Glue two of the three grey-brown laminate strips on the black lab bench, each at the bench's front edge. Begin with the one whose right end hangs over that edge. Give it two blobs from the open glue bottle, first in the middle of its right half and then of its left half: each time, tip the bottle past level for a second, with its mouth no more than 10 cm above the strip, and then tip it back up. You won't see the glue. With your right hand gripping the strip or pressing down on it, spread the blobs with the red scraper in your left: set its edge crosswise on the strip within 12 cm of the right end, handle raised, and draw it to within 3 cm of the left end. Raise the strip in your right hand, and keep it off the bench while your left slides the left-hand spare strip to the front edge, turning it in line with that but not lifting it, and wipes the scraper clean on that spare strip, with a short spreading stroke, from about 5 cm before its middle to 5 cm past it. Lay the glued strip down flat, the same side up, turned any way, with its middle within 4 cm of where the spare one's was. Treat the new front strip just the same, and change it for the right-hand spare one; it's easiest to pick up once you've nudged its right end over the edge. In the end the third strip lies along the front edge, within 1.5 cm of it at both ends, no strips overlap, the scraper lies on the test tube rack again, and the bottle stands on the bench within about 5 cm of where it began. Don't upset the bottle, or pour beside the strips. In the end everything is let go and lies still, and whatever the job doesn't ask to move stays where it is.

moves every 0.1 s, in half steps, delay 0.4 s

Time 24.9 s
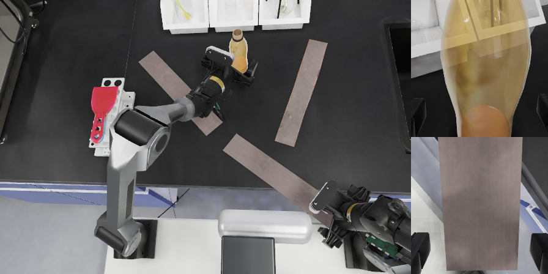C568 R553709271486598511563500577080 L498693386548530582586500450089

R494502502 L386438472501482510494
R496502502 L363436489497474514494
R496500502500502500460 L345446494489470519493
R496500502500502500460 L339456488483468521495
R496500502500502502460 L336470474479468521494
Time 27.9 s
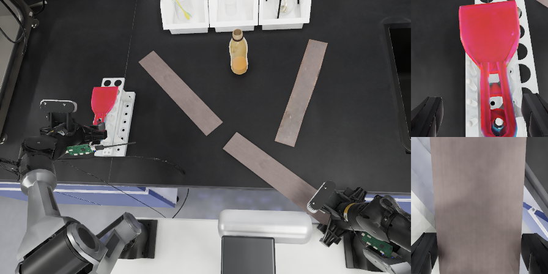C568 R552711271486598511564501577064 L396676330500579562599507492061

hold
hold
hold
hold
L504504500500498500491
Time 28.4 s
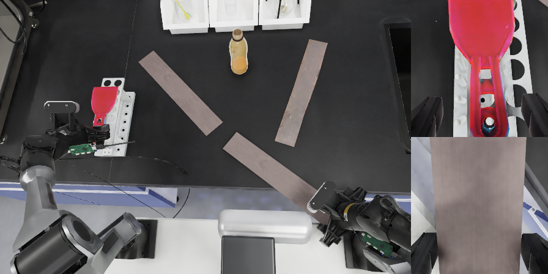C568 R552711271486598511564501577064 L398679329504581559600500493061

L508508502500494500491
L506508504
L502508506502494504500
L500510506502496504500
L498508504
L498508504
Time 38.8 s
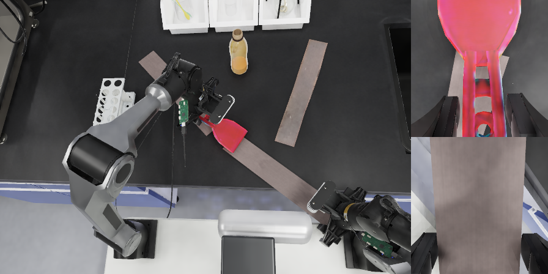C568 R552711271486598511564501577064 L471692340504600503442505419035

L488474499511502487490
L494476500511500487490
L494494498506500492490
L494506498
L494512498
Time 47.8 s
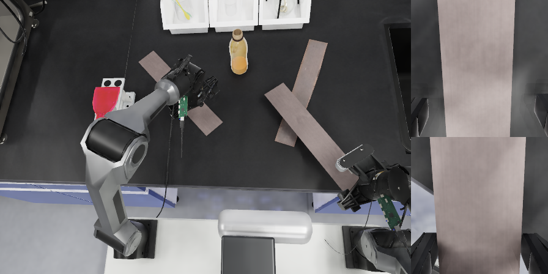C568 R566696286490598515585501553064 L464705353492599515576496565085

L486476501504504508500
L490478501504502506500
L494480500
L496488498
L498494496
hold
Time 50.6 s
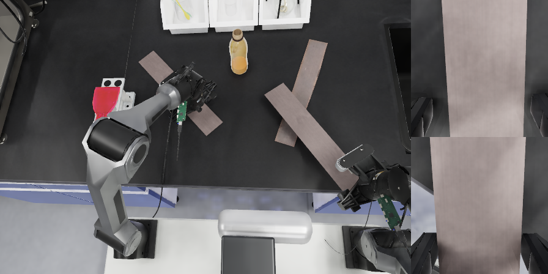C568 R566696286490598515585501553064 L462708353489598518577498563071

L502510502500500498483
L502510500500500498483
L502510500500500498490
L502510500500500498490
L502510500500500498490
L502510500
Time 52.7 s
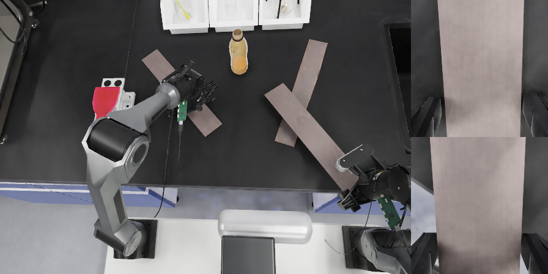C568 R566696286490598515585501553064 L462708352490598516581498559064

L467492450496556498500
L467496450496556498500
L471498447496556498500
L471500447496556498500
L473502445496556500500
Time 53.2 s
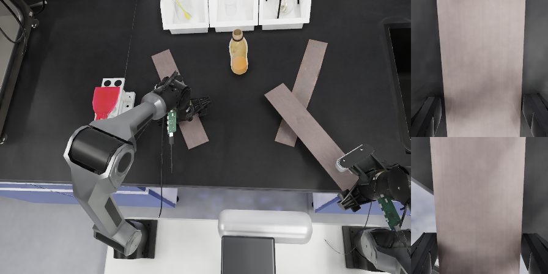C568 R566696286490598515585501553064 L455708343496599515596499529064

L473504443496556500500
L475506443494558502500
L477506441494558502500
L479506441492558502500
L481506439492556502500
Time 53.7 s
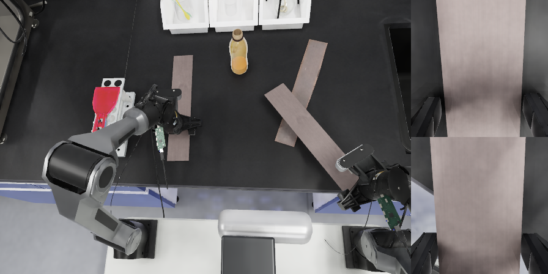C568 R566696286490598515585501553064 L450708334502599515600499494064

L485508439492556500500
L487508439494556500500
L491506440494556500500
L495506440494556500500
L499506440492556500500
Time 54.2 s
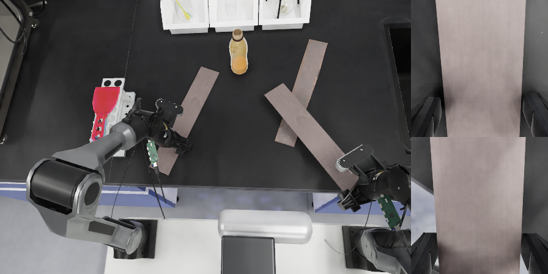C568 R566696286490598515585501553064 L446708325506599513589501454064

L503504440492556500500
L509500441490556503500
L515496441488556505500
L527496443490556503500
L535496446492556500500
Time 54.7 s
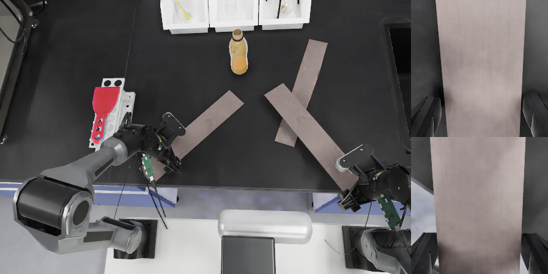C568 R566696286490598515585501553064 L445708315509599510563502422064

L547498449492554500500
L558500451492552500500
L570502456492546498500
L578500464492540498514
L577500474492528498500
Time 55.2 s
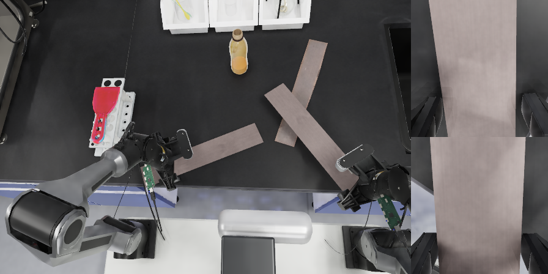C568 R566696286490598515585501553064 L449707306510599505526503404062

L569502478492518500493
L551502481490508501486
L535502486490502501493
L519510489490498503500
L511518489492496502500
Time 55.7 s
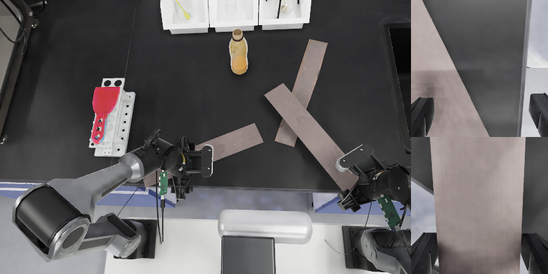C568 R566696286490598515585501553064 L464706301511599503492504400069

L505516490492496500500
L503510490492496500500
L503508490492496500500
L501508488492496500500
L501506490492496500500
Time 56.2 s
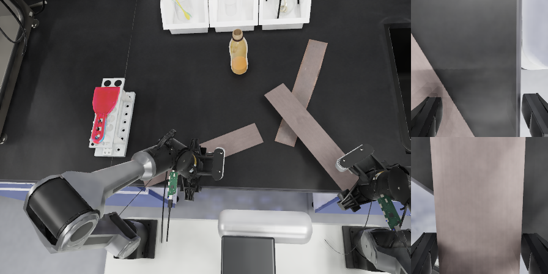C568 R566696286490598515585501553064 L468707300510599501490502401062

L503506490492496500500
L501506490494496500500
L500502494
L500500496
L500500496
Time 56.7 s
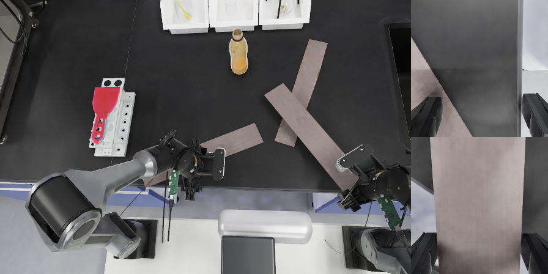C568 R566696286490598515585501553064 L468708300511599500490501401062

hold
hold
L500498498500502502500
L500496498500504502500
L500496500
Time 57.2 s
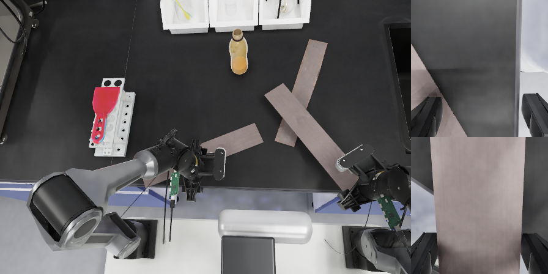C568 R566696286490598515585501553064 L468708299511599499491500400062

L500496502
L500496504502504500523
L500496504502502500524
L500496504504502500512
L500496504
L500498504
L500498506
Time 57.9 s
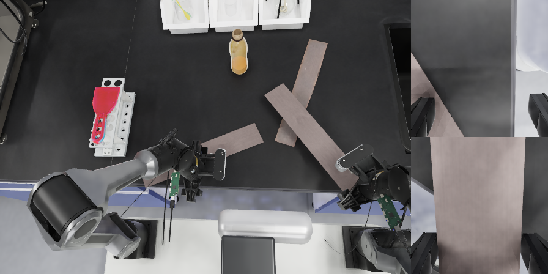C568 R566696286490598515585501553064 L468708298510599498491499400079

L500498504
hold
L500488502
L502480502
L502474500
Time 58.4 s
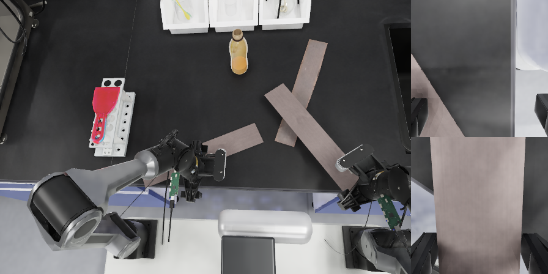C568 R566696286490598515585501553064 L468708298510600498490499400085

L500474500
L494474502498498500500
L488474505498494500500
L465466516498478500500
L443460527498464500500
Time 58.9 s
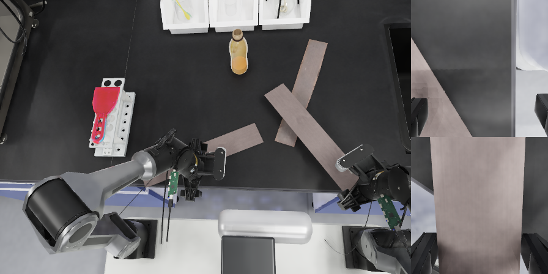C568 R566696286490598515585501553064 L468705299510599500490501400085

L422476534496450500500
L410496537496444502500
L419526530496450502500
L433546520496460504500
L461544512498474502500
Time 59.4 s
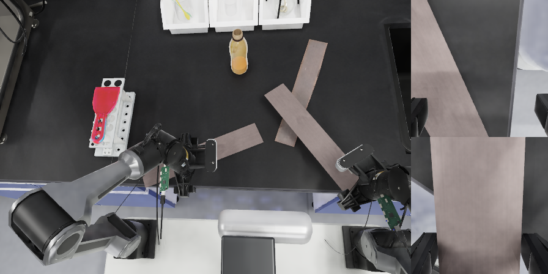C568 R566696286490598515585501553064 L463699302511599500503500400085

L478536507498486502500
L488524501498494500500
L492516498
L494512498
L496510498
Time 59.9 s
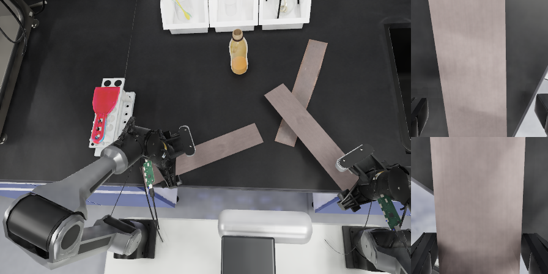C568 R566696286490598515585501553064 L449703307509600502531499405085

L498510498
L498510496
L498508496
L500504498
hold
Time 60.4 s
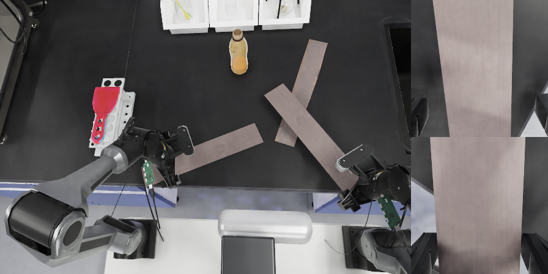C568 R566696286490598515585501553064 L449704307509600502531499405085

hold
hold
hold
L498510502
L498518506
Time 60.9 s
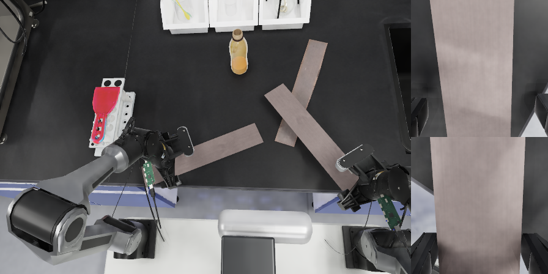C568 R566696286490598515585501553064 L448705307509600501532498405085

L498522504
L498520502
L498516500
L500512500
L500510500
L500510500
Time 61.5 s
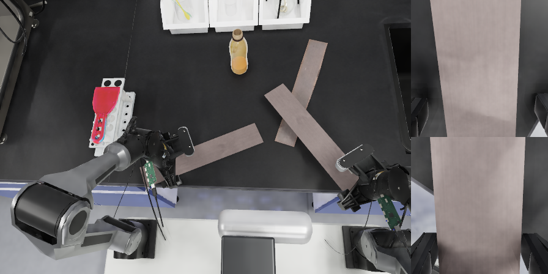C568 R566696286490598515585501553064 L448708308509600501532498405085

L500510500
L500510500
L500510500500498502484
L500510500500498502484
L498508504502498502492
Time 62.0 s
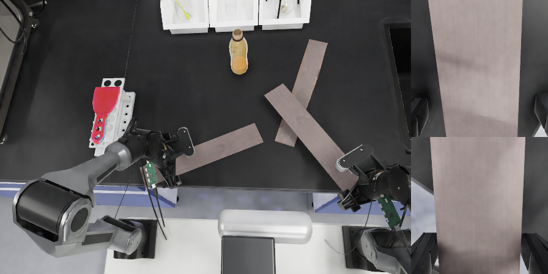C568 R566696286490598515585501553064 L448708308509600501532498405085

L498506504
L498506504
L498506504
L498506504502500502483
L498506504502500502483
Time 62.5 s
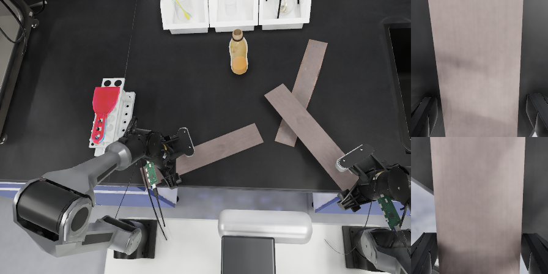C568 R566696286490598515585501553064 L448709307509600500533497406070

L496506504502500502489
L496506504502500502490
L498506504502500502490
L498506502
L498506504
L498506504
L498506504
L496506502
L498506504
L498506504
L498506504
L498494500500504504508
L498482496498506506500
L496476492496512508500
L493474488497518510500
L501478482498530508500
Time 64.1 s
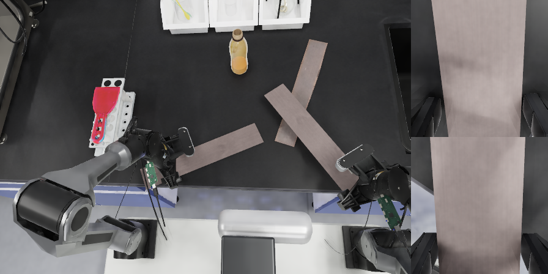C568 R566696286490598515585501553064 L448709307509600500533497406064

L511482477500538506500
L535486474500542504500
L551488471500544502500
L567488473500540502500
L577486476500536502500
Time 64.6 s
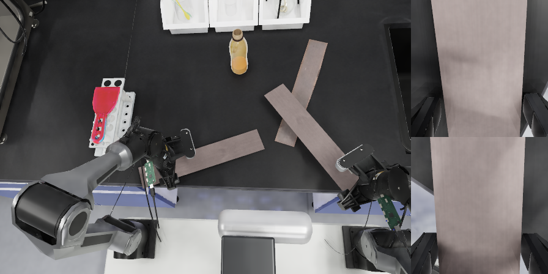C568 R566696286490598515585501553064 L449707305505600498522497403065

L573488480500526502500
L563490483500518502500
L543490488500512502500
L528490491500508504500
L514506495500506504500
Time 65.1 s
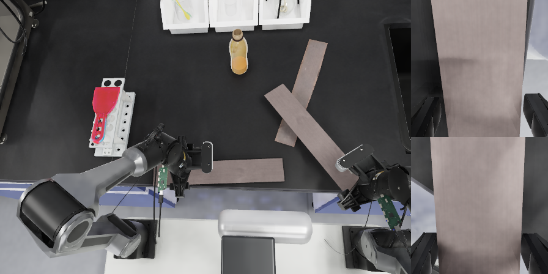C568 R566696286490598515585501553064 L461706301504600498498498400065

L506520498
L502516500
L500506500
L498500496
L498496496
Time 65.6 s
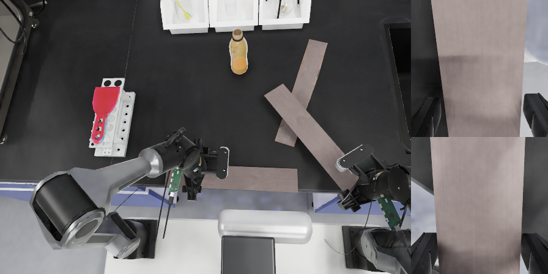C568 R566696286490598515585501553064 L468707299502600497492497400065

L496496496
L496496494
L498496496
L498496496
L498496498
L498496498
hold
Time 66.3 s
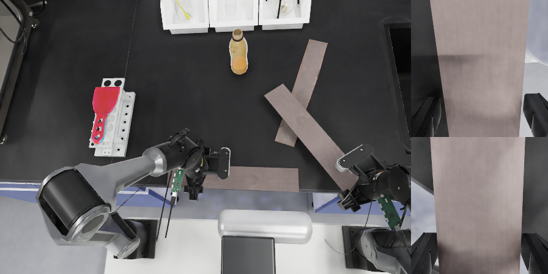C568 R566696286490598515585501553064 L468709299502600497491498400065

hold
hold
hold
hold
L502500502500500498519
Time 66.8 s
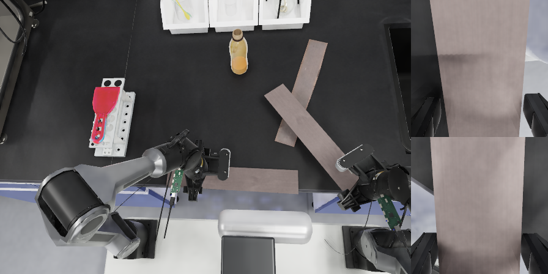C568 R566696286490598515585501553064 L468708299502600497490498401065

L502500502500500498519
L500500500500500500510
hold
hold
hold
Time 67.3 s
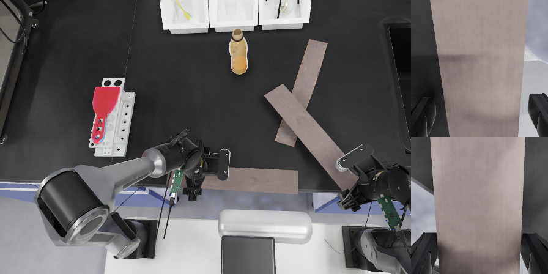C568 R566696286490598515585501553064 L468708299502600497490498401078

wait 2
L500492500
L500484502
L497462510500492496500
L491444522500484494500
L476426547503464486495
L463416564505450480495
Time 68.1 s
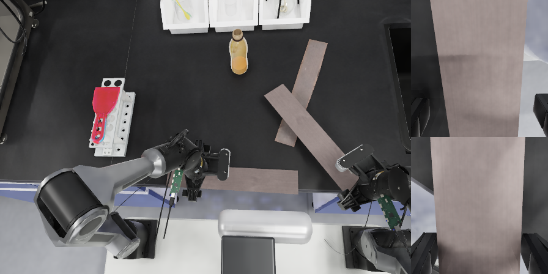C568 R566696286490598515585501553064 L468708299502600498490498401083

L444416579509434472494
L432418588510426469500
L416424586514422467494
L408426585516422467500
L396434578520422469494
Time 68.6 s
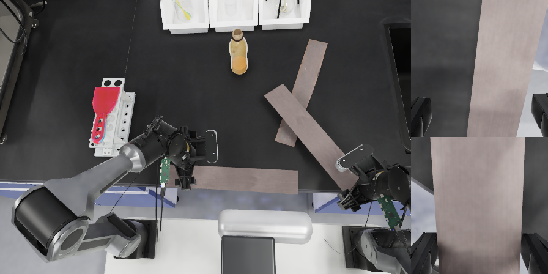C568 R566696286490598515585501553064 L461693308512599502515501401077

L390438574525422471500
L377446564529420474495
L369450559531420478500
L358460545531418482494
L350466534531418486500
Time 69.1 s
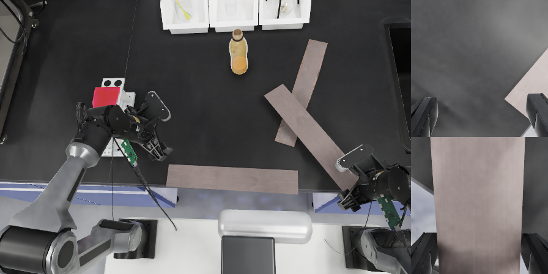C568 R566696286490598515585501553064 L442681321523595520563501422069

L361484523530426490500
L377496516528436493500
L413514515522454497500
L439524515516470499500
L463522516512484501500
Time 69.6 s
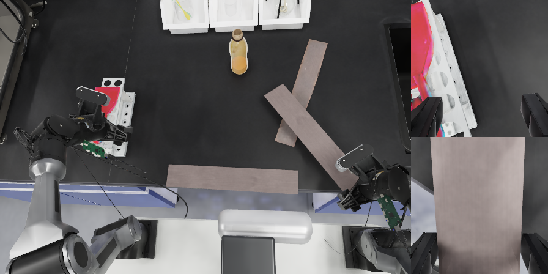C568 R566696286490598515585501553064 L411674328513586549597501474061

L477520517508490502500
L483510517506492502500
L485504517506492500500
L485500517506494500500
L487500515506494500500
